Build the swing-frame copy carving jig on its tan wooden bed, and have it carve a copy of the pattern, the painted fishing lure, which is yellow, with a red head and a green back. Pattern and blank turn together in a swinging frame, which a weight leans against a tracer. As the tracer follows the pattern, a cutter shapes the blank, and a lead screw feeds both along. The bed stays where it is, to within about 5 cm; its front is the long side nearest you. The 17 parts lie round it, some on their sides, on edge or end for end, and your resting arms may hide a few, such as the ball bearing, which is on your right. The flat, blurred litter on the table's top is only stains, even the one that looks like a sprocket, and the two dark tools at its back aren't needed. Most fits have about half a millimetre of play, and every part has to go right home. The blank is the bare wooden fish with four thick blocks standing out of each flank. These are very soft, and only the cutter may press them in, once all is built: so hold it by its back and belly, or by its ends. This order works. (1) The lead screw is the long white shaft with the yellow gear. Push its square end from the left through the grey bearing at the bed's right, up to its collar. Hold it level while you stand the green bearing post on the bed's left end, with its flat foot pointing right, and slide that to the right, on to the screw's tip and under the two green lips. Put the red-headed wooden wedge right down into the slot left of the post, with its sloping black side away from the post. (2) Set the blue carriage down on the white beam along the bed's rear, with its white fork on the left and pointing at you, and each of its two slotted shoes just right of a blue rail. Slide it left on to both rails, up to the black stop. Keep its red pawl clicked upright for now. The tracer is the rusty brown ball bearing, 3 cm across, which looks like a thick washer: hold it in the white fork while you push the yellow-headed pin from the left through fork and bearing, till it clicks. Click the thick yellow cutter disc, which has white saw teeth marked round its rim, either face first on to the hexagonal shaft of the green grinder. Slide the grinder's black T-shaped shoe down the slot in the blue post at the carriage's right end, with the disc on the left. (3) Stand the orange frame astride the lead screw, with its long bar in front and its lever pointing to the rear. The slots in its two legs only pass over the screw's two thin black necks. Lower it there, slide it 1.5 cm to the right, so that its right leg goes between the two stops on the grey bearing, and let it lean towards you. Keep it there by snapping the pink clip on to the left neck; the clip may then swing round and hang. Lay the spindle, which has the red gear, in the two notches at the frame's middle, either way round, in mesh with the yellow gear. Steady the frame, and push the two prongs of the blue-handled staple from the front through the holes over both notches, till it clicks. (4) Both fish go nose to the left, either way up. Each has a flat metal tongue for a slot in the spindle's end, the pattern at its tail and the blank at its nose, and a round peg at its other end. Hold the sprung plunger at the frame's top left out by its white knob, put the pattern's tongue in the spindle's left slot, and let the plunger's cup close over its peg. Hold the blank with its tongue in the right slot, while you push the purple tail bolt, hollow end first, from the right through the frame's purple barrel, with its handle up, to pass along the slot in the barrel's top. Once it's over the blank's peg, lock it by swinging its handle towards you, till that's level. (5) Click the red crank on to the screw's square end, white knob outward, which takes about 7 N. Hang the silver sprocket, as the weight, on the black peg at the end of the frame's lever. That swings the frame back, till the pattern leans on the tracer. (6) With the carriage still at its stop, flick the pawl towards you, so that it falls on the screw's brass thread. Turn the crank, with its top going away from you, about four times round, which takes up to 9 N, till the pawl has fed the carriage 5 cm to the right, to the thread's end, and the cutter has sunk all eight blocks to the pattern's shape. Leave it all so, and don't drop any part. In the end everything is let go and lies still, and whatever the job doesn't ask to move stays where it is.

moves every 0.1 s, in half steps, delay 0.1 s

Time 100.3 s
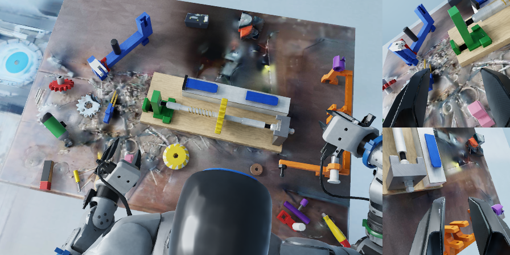C572 R571673311457559568540444573023e586671241 L465687298523527593579551465049e442654218

R563500486508512499500e503492467 L483494482510508523500
R568512481512512496500e498498460 L479496479508508527500
R581518475516516496500 L474498476507508531500
R557504487514510496500 L481496483506506523500
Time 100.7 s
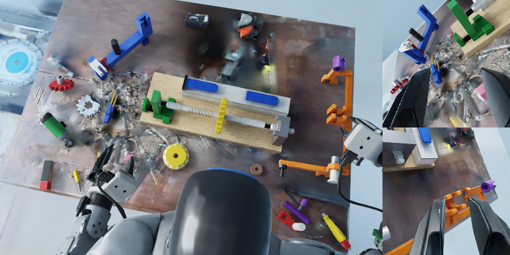C572 R583675308463557574545441568023e587670236 L462687295523528593570562464049e444650215

R531500493508506497500 L477498479508508527500
R512498498 L469502470507510535500
R506498499 L460506462509512545500
R506500499 L460506462509514547500
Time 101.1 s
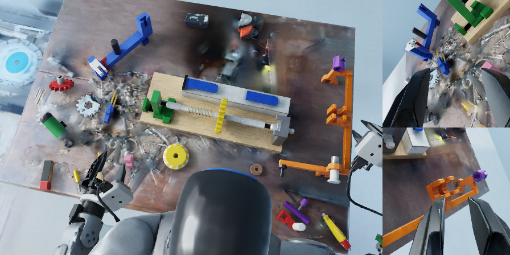C572 R588675307466554577546438564023e586671233 L458688290523530593556574462049e447647213

R506502497 L460506464509514547500
R504500497 L460508462507514547500
R504500499 L460510462507514547500
R504500499 L458512462505514548500
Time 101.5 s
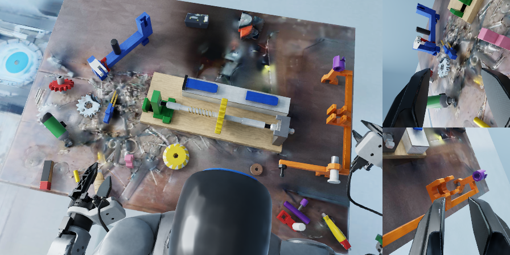C572 R588675307466554577546438563023e586671233 L452690284522531592531587463049e450646211

R504502497e503490491 L456512464505512548500
R504500497e505490491 L456510466505512548500
L457512468505514548500
L457512468505514548500
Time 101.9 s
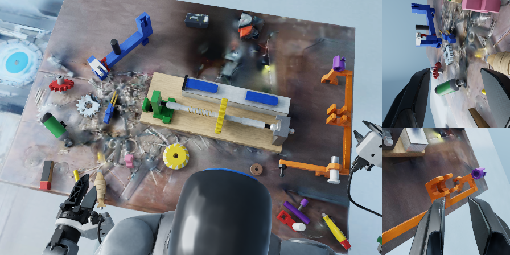C572 R589675307468554578546437563023e586670233 L445693279520534592504593464049e452647210

L455514468505514548500
L455512468505512548500
L455514468505512548500
L453512469506512550500
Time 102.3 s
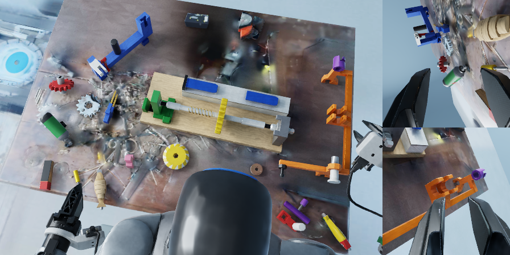C572 R588675307467554578546437563023e586670232 L439696274518536592476592469049e453650209

L453514471504512550500
L453514473504510550500
L456514474503510548500
L456512474503512548500
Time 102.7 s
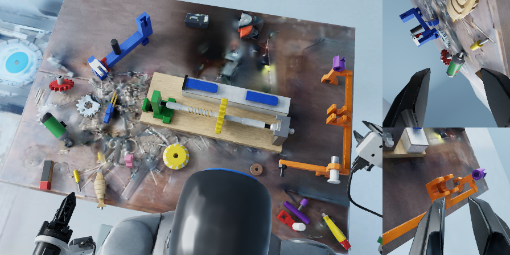C572 R588675306467554578546438563023e586670232 L433699271515537592450583475049e453653209

L456512474503512548500
L456512474503512548500
L456514476503512548500
L456514478503512548500
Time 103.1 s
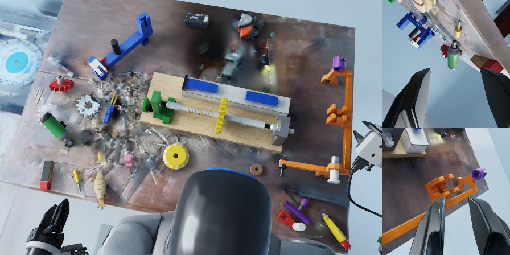C572 R588675306467554578546438563023e586670232 L427702268512537592428567482049e453657209

L459514482503510548500
L463514481501510548500e484506513
L473508484499506535500e481490509
L478508487498508529500
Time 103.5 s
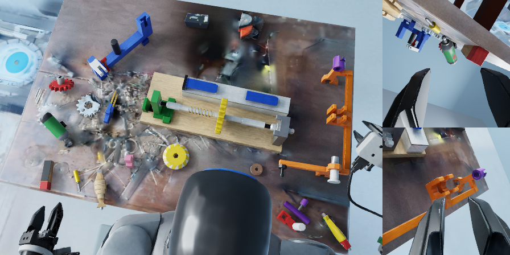C572 R588675306467554578546438563023e586670232 L421705267508536593412546489049e452662211

L478506489502506526500
L476506491500506528500
L484504490499504520500e485494510
L487504492497504519500e481488511
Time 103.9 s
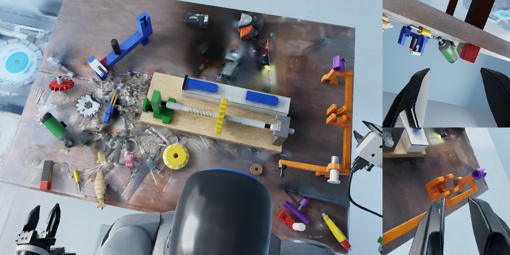C572 R588675306467554578546438563023e586670232 L419706267506535593406533494049e450663213

L485504494499504518500
L483506493499502520500
L483504495499504520500
L487504496497504519500e484496513
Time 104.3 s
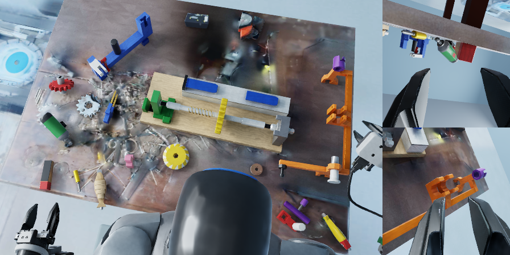C572 R588675306467554577546438563023e586670232 L417707268505534594403523496049e448663215

L489504494496504513500e485490510
L491500491497500507500
L490500485
L493498491
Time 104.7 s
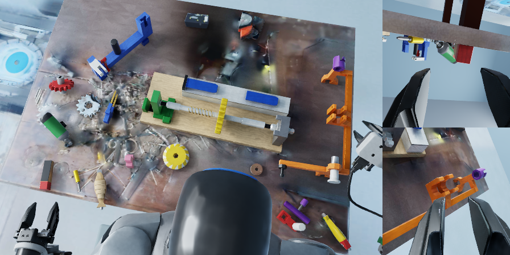C572 R588675306467554577546438563023e586670232 L416707269505534594402517498049e446663216

L492500489
L494500489
L492500489
L495498491
L493498491
L495498491
L492500489
L492500489
L492500489
L495500491
L495498491
L495498491
L492500489
L492500489
L492500489
L495498491
L493498491
L495498491
L492500489
L492500489
L492500489
L493500495497502507500
L492502499498502512500
L490504503498504516500
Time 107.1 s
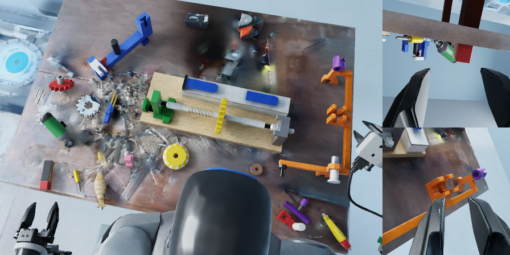C572 R588675306467554577546438563023e586670232 L416707269504534594401516499049e446663216

L490504503496504517500e484494513
L490504502496504517500e482490515
L490502502496504517500
L491504491498500510500
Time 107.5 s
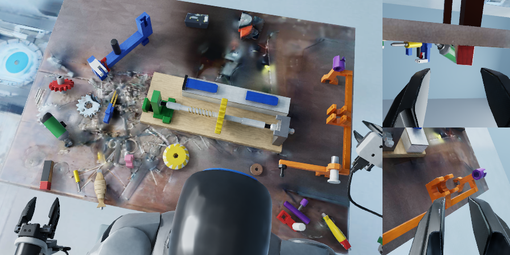C572 R588675306467554577546438563023e586670232 L416708271504533594400507502049e444663218

L493502493497500507500
L495502493e493492505
L495502491
L492500489
